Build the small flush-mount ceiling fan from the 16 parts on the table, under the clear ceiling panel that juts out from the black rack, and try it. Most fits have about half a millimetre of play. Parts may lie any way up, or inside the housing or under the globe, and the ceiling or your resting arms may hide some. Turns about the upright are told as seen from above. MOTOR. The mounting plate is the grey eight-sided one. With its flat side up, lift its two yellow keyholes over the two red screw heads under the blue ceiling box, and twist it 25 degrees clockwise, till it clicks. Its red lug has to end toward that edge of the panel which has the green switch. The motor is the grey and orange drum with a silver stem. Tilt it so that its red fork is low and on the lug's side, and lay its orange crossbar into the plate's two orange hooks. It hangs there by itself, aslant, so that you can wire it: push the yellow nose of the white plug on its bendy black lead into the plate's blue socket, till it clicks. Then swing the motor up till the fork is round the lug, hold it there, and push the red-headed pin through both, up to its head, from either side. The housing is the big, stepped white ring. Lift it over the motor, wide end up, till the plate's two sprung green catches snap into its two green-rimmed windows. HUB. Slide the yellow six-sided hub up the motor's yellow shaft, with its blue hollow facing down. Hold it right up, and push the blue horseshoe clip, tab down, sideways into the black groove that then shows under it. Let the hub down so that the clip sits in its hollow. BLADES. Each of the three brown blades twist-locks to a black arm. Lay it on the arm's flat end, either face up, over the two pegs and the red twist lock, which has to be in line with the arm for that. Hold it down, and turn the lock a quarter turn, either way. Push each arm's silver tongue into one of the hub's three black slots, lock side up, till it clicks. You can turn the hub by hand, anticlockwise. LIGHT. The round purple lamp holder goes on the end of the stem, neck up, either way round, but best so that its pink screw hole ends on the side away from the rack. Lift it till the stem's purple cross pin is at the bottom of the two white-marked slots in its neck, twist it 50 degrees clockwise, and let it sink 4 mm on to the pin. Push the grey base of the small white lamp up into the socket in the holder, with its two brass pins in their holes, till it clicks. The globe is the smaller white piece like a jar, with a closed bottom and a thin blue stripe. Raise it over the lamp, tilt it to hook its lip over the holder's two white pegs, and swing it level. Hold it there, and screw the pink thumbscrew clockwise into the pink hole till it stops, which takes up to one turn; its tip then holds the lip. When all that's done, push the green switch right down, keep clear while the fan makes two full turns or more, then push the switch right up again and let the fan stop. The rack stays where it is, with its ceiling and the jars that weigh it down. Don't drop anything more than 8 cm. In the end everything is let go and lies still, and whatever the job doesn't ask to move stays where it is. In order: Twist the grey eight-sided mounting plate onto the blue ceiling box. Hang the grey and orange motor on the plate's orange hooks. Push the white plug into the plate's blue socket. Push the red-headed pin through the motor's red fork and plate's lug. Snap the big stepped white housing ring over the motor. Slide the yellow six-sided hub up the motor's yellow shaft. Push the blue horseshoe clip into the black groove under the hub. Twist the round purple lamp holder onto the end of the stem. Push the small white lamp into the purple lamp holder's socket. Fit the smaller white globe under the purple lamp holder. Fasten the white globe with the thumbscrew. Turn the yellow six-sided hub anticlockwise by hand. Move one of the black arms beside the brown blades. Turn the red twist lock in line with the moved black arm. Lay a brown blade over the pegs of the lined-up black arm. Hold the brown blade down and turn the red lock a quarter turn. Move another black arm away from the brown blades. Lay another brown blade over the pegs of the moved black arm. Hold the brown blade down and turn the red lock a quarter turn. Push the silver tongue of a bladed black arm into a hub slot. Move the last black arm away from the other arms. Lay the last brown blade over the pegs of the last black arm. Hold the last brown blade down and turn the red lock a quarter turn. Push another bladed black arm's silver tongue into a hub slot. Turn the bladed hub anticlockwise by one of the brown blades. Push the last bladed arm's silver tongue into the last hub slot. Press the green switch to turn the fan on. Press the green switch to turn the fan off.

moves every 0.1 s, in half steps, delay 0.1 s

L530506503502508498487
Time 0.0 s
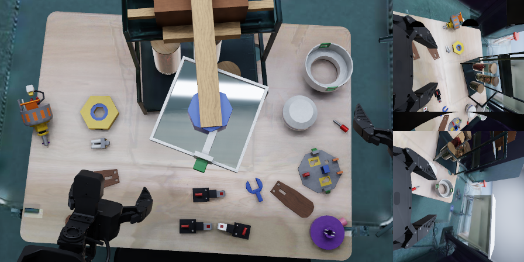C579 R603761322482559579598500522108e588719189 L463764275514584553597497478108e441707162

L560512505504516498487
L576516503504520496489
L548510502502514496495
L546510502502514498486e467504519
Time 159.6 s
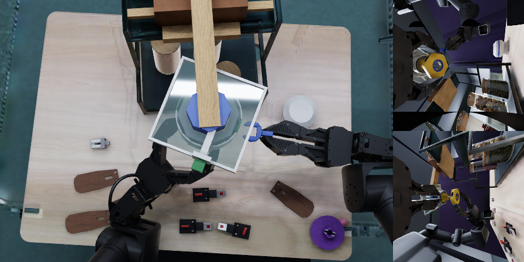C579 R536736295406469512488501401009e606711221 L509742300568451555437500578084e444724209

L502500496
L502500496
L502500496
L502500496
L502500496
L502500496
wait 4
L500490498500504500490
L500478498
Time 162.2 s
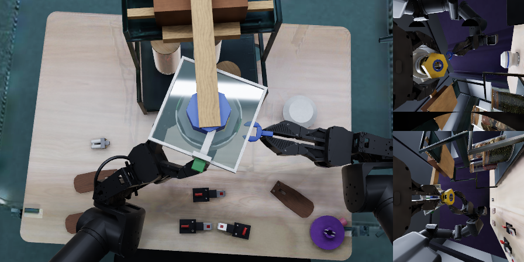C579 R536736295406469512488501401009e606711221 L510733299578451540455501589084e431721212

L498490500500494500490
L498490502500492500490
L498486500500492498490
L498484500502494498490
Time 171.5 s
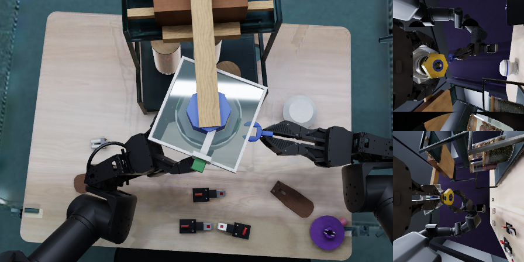C579 R536736295406469512488501401009e606711221 L510733298584453528470502595084e426718217

L500482500502496498490
L500478502504494498490
L500500500500500500490
L500500500500500500490
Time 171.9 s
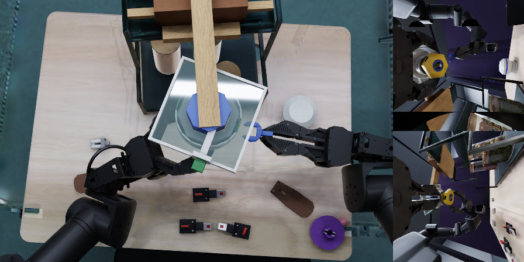C579 R536736295406469512488501401009e606711221 L510733298583454530467503594084e425718216

hold
hold
hold
hold
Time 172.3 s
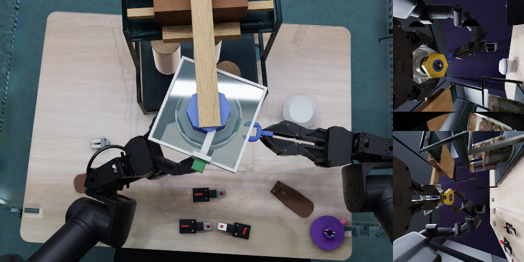C579 R536736295406469512488501401009e606711221 L510733299583454531467503594084e425718217

L500500500502508498490
L500502500504516496490
L502506504504518496490
L502510502504520498490
L502510502502512500490
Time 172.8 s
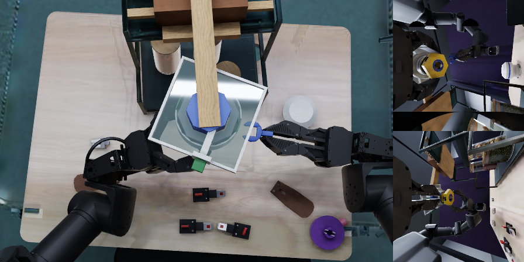C579 R536736295406469512488501401009e606711221 L510733298584450520478501597084e428719220

L502508504
L502508500
L500506500
L500506500
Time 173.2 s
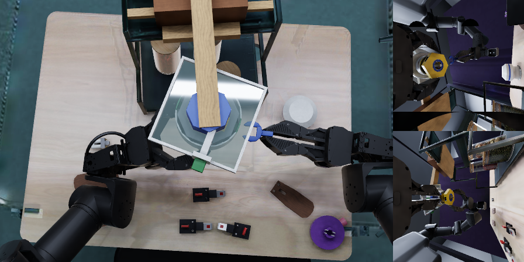C579 R536736295406469512488501401009e606711221 L510733298585450517481500598084e429719222

L500506500
L502506500
L502506500
L500506500
L500506500
L500506500
L500506500
L500506500
L500504500
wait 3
L500502500500486500490
L500502500500472500490
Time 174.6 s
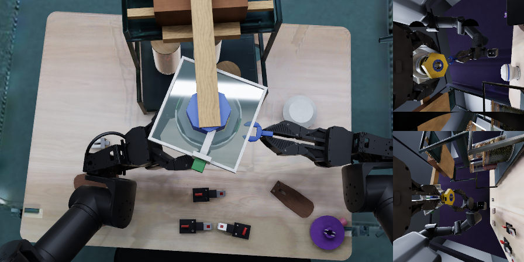C579 R536736295406469512488501401009e606711221 L510734299585451519479500598084e429719222

L502500494500468500490
L500498496500468498490
L498496496500468498490
L500498496500468498490
